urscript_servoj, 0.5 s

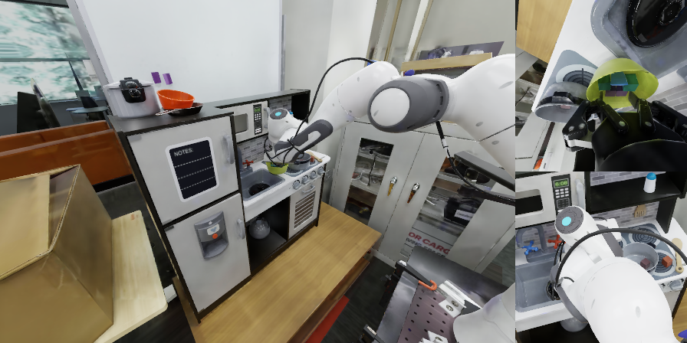R joints -13 53 2 -73 -35 147 64, 823 -205 35, 34 -36 -87, 77 63 5, 62. Camera 204 456 479, 67 -56 -48, -66 -75 -5
servoj([-0.2307, 0.9260, 0.0408, -1.2763, -0.6158, 2.5617, 1.1193])
rq_move(75)

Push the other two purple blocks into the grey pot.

servoj([-0.2304, 0.9336, 0.0371, -1.2770, -0.6207, 2.5789, 1.1074])
